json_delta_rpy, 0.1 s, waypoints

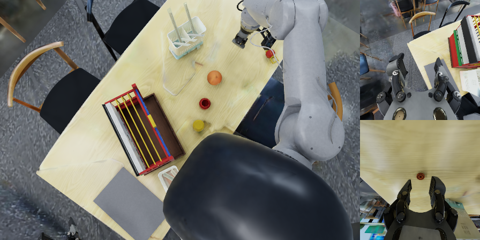R 305 -596 32, -1 0 -100, -3 100 0, 47. L 378 355 300, 80 -34 -50, -40 -92 0, 72. Camera 196 -3 1179, 10 -13 -99, -80 -60 0

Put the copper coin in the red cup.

{"right": {"position": {"x": 4.5, "y": 0.0, "z": -7.1}, "rotation": {"roll": 0.0, "pitch": 0.3, "yaw": 0.1}}, "left": {"position": {"x": 0.6, "y": -0.7, "z": 0.5}, "rotation": {"roll": -0.1, "pitch": 0.0, "yaw": 0.0}}}
